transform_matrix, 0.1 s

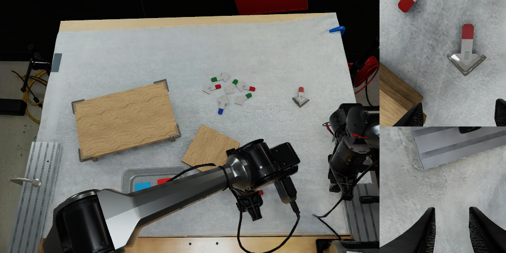R 165 -284 62, -34 -2 -94, -92 20 33, 29. L 149 -53 83, 1 -1 -100, -95 -31 -1, 59. Camera 18 48 837, 36 2 -93, -1 -100 -2
right matrix: -0.185 -0.923 -0.338 0.165 -0.979 0.202 -0.015 -0.284 0.082 0.328 -0.941 0.062; gripper: 0.029
left matrix: 0.307 -0.951 0.013 0.149 -0.951 -0.308 -0.009 -0.053 0.012 -0.009 -1.000 0.083; gripper: 0.059

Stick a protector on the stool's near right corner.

right matrix: -0.230 -0.890 -0.394 0.166 -0.966 0.257 -0.016 -0.312 0.115 0.377 -0.919 0.067
left matrix: 0.274 -0.962 0.001 0.144 -0.962 -0.274 -0.007 -0.068 0.007 0.001 -1.000 0.079; gripper: 0.060
